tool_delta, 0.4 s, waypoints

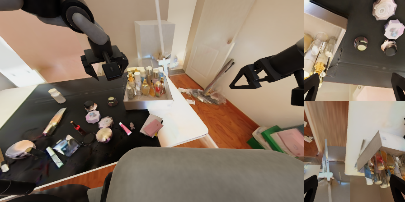R 315 195 282, -18 89 42, -92 0 -40, 89. L -162 200 341, -13 97 22, -87 0 -50, 90. Base. Camera 508, 0 71 70, 100 -1 0

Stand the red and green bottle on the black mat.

R500501500499500500500 L500500500 B518495478
